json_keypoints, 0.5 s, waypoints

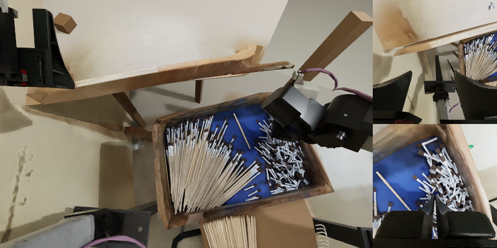R 297 -70 54, 49 -10 -87, -16 -99 2, 3. L 274 444 319, 48 -1 -88, -1 -100 0, 87. Camera 111 176 577, 34 5 -94, 6 -100 -3
{"right": {"points": [238.4, -58.1, 158.7, 298.5, -59.3, 54.2, 294.8, -81.5, 54.8]}, "left": {"points": [217.2, 444.8, 424.9, 273.7, 390.2, 319.7, 275.1, 497.2, 319.2]}}

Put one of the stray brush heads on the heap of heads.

{"right": {"points": [238.5, -58.5, 161.7, 298.9, -60.3, 57.5, 295.6, -80.1, 57.9]}, "left": {"points": [217.1, 444.8, 425.1, 273.7, 390.1, 319.9, 275.2, 497.1, 319.5]}}
